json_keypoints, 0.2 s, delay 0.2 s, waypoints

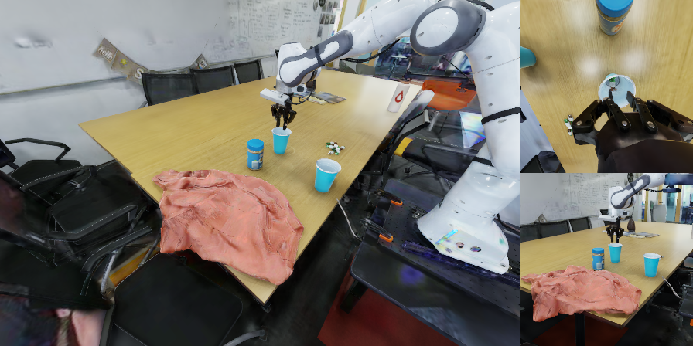R 707 -110 147, 0 -1 -100, 99 -15 0, 39. Camera 257 697 565, 45 -65 -61, -80 -60 4
{"arm": {"points": [707.0, -109.1, 267.3, 677.9, -105.8, 147.2, 736.3, -114.3, 147.4]}}

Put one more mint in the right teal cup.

{"arm": {"points": [660.0, -138.8, 272.2, 629.5, -135.2, 152.4, 689.1, -142.3, 152.0]}}
